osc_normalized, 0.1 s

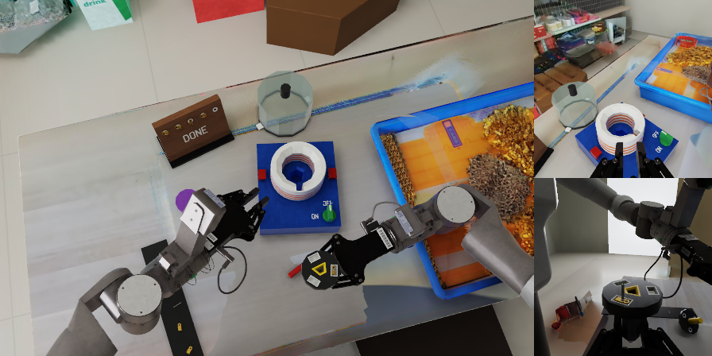R 271 -96 166, -15 99 1, 99 15 1, 20. L 419 -43 196, 45 -84 -30, -88 -47 1, 15. Camera 160 26 985, 34 -11 -93, -31 -95 0

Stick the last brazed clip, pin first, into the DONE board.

[-0.001, -0.003, 0.002, 0.000, 0.000, 0.000, 1.00, -0.078, -0.025, 0.035, -0.003, -0.001, -0.109, 0.54]
